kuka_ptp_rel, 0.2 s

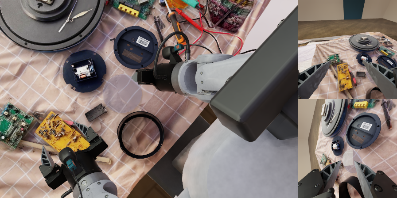R joints -109 -73 52 -80 82 -5 -15, 252 -33 87, 57 32 -76, -49 -60 -63, 34. L joints 132 -53 -68 -107 -27 -4 21, 265 198 208, 82 -11 -57, -13 -99 0, 83. Camera 87 112 1139, 11 -11 -99, -73 -68 0

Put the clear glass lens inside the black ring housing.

R: PTP_REL {A1 1.96, A2 -5.25, A3 1.51, A4 7.03, A5 4.92, A6 1.44, A7 3.74}
R: GRIP(30.3)
